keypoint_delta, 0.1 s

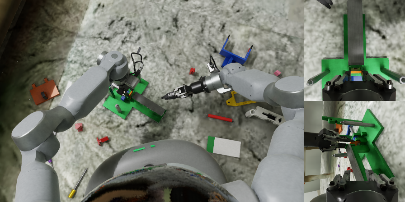R 60 1134 295, -88 43 -20, 41 90 12, 36. L -97 1180 328, 11 99 -6, -54 1 -84, 24. Camera 1261, 0 97 24, 100 0 0

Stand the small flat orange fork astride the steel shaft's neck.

R500500500 L500500500492500488508499512
